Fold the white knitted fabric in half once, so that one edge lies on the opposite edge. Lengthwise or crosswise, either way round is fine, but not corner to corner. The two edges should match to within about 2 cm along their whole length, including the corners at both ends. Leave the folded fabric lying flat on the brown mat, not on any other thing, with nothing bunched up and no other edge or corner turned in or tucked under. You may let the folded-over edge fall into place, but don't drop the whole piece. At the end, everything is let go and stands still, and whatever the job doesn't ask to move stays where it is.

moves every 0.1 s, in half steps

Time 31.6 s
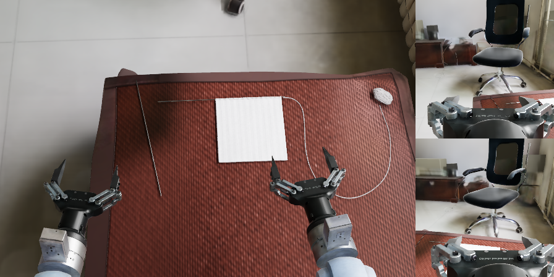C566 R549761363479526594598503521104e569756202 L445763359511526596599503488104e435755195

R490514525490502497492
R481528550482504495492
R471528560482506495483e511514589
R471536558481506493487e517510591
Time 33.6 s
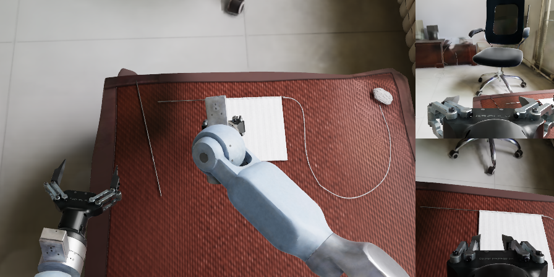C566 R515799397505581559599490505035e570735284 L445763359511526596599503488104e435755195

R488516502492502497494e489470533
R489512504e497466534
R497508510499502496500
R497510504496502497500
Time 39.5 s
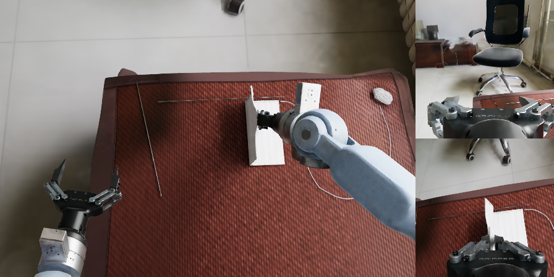C566 R534792395470580552594534502009e608706286 L445763359511526596599503488104e435755195

R503492508
R503492507
R501494504
R501496504
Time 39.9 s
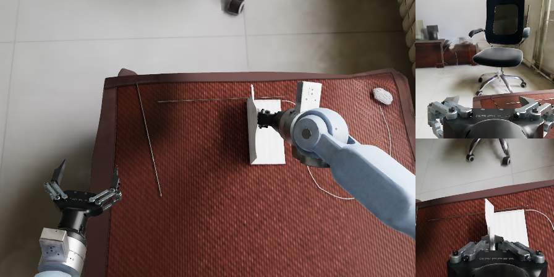C566 R534792396470580552594534502009e608706286 L445763359511526596599503488104e435755195

hold
hold
hold
hold
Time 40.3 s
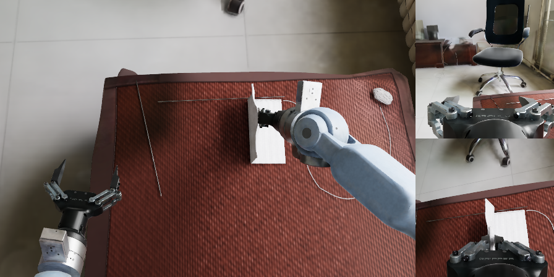C566 R534792396470580552594534502009e608706285 L445763359511526596599503488104e435755195

R514504500501500506492
R529510498500502512492
R553528496500504514492
R553536496499502518492
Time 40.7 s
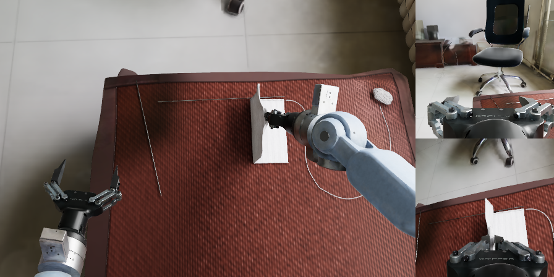C566 R538793396463577553591542503009e611706282 L445763359511526596599503488104e435755195

R555546494497502518492
R551548495497504518492
R533536495499504510492
R525534498499502508492
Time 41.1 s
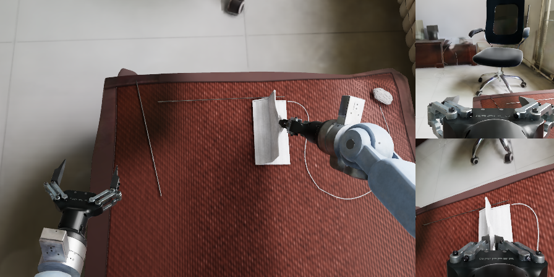C566 R547801396454571553585553501009e614708278 L445763359511526596599503488104e435755195

R512532500500500512492e495504503
R521540497499502510492e493504503
R519532497497502506492
R510524497499502506492
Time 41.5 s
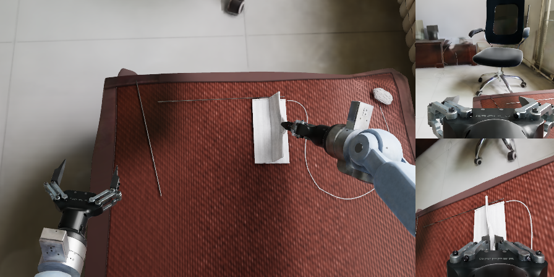C566 R549805396450568554580559500009e613709279 L445763359511526596599503488104e435755195

R505526495
R505526495497500504492
R501524494497500506492
R505524493
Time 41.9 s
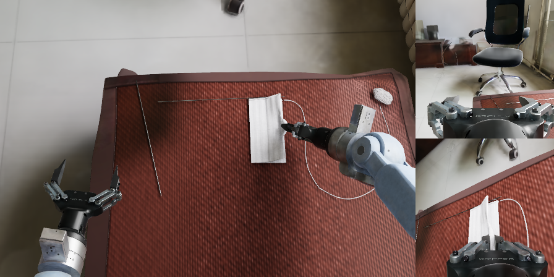C566 R550808396447566554578563500009e611711279 L445763359511526596599503488104e435755195

R505524493498500502492
R501518494
R503516492
R501512492
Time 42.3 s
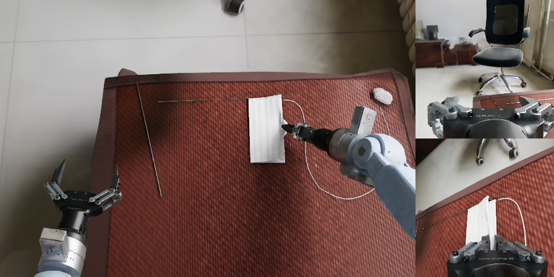C566 R550809397447565554577563500009e611712279 L445763359511526596599503488104e435755195

R501510492
R501510492
R501510492
R501510492
R501508494
R501506496
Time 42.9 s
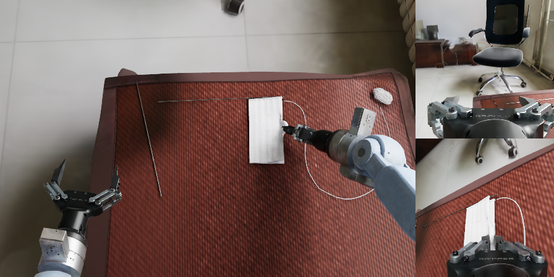C566 R550810396447566553578563500009e611712279 L445763359511526596599503488104e435755195

R500502498
R500502498
hold
hold
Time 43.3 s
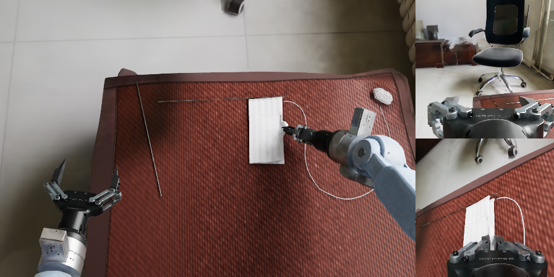C566 R550811396447566553578563500009e611712279 L445763359511526596599503488104e435755195

hold
hold
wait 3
R502500500500500500514
R508500499
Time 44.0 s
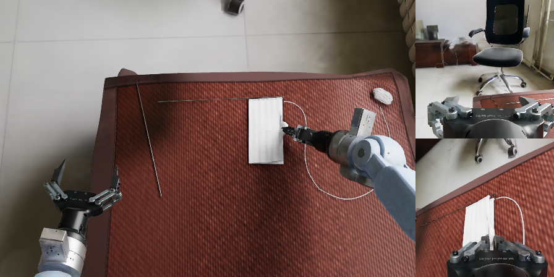C566 R550811395447566553578563500014e611712279 L445763359511526596599503488104e435755195

R516494498
R525484506502502502496
R528466502504502499504
R529450498505502495506
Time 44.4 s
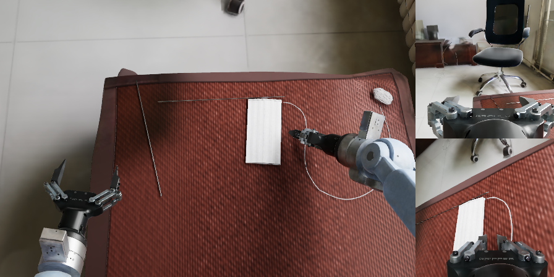C566 R556810393449568553579561499020e615710276 L445763359511526596599503488104e435755195

R520422485508502485524
R508404473511504479521
R485404461513502480532
R476416456511500481523
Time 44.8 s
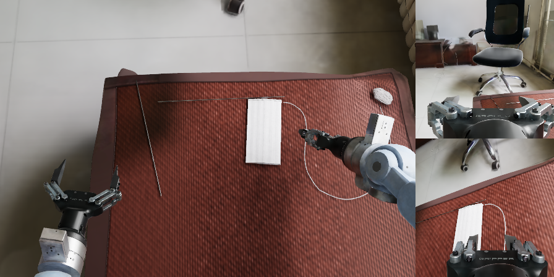C566 R562796386464573558589546498053e625702268 L445763359511526596599503488104e435755195

R475446474507498491514
R480470497
R493486509
R499486510
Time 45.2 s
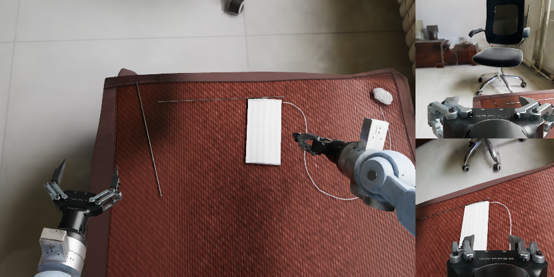C566 R559793383465573559590544500061e627699266 L445763359511526596599503488104e435755195

R499486510
R499490508
R499494504
R498496502
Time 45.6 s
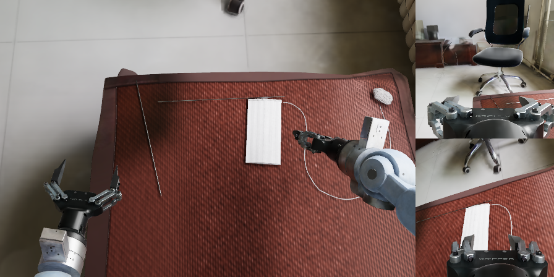C566 R559791384465572560590544500061e627699266 L445763359511526596599503488104e435755195

hold
hold
hold
hold
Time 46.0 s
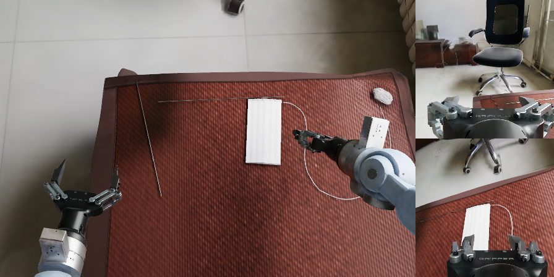C566 R559791384464572560590544500061e627699266 L445763359511526596599503488104e435755195

hold
hold
hold
hold
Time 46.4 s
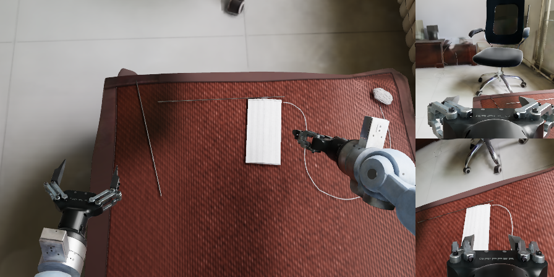C566 R559791384464572560590544500061e627699266 L445763359511526596599503488104e435755195

hold
hold
hold
hold
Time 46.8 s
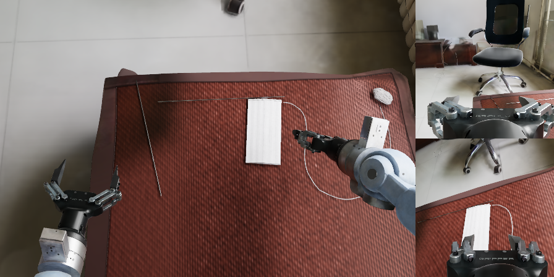C566 R559791384464572560590544500061e627699266 L445763359511526596599503488104e435755195

done
